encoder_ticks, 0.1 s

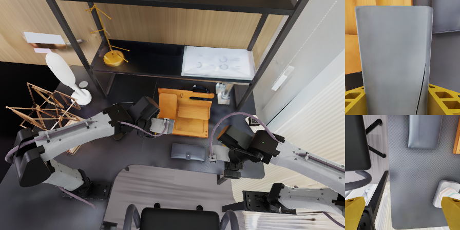R joints 57 75 60 -65 0 -31, 133 -192 137, 10 15 -98, 99 -4 9, 93. L joints -50 90 71 -42 -5 49, 262 111 161, 40 -32 -86, -89 7 -44, 53. Camera -87 14 842, 51 3 -86, 6 -100 0
2702,2900,2731,1308,2052,1698,93,1474,3066,2860,1572,1986,2611,53

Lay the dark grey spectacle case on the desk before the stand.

2678,2829,2716,1267,2043,1675,94,1412,3273,3097,1530,1962,2531,43
